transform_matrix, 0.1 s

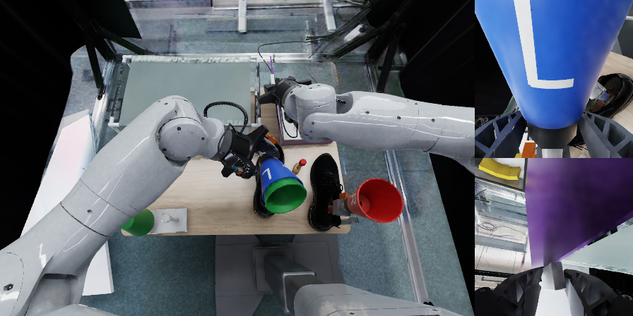R 588 93 250, 76 22 -61, -32 95 -6, 24. L 329 122 272, -5 -71 -70, -52 62 -59, 45. Camera 165 202 792, 32 0 -95, -1 -100 0
right matrix: -0.561 -0.318 0.764 0.588 -0.236 0.947 0.220 0.093 -0.793 -0.057 -0.606 0.250; gripper: 0.024
left matrix: -0.850 -0.524 -0.051 0.329 -0.339 0.619 -0.708 0.122 0.403 -0.585 -0.704 0.272; gripper: 0.045

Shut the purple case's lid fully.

right matrix: -0.562 -0.315 0.765 0.587 -0.234 0.947 0.218 0.092 -0.793 -0.056 -0.606 0.248; gripper: 0.023
left matrix: -0.851 -0.523 -0.051 0.329 -0.338 0.619 -0.708 0.122 0.402 -0.585 -0.704 0.272; gripper: 0.000
